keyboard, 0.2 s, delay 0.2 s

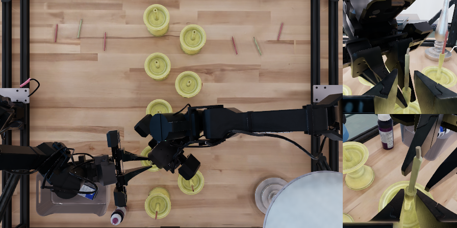R -49 741 -118, -55 61 -57, -72 1 70, 9. L -63 707 -122, 99 11 12, 12 2 -99, 16. Camera 852, 0 100 0, 100 0 0

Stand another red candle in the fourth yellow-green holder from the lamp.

R> z15 L> a9 r3 w2 e1 j1 z8
